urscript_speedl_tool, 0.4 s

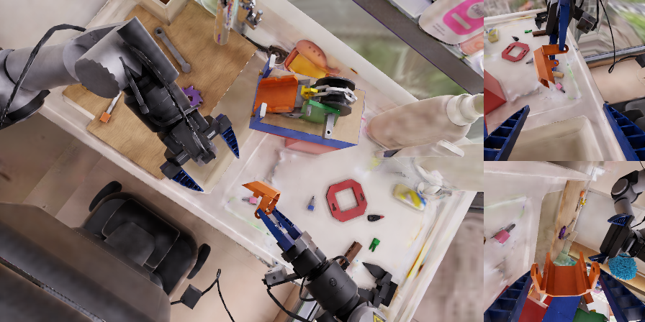R 158 615 -64, -60 32 73, -47 -88 0, 86. L 35 578 29, 57 56 -60, -73 1 -68, 100. Camera 743, 15 98 8, 99 -15 0

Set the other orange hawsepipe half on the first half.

speedl(in_tool([0.007, 0.023, 0.041, 0.18, 0.26, -0.66]), a=5) # right
rq_move(144) # right
speedl(in_tool([0.000, 0.000, 0.000, 0.00, 0.00, 0.00]), a=5) # left
rq_move(6) # left
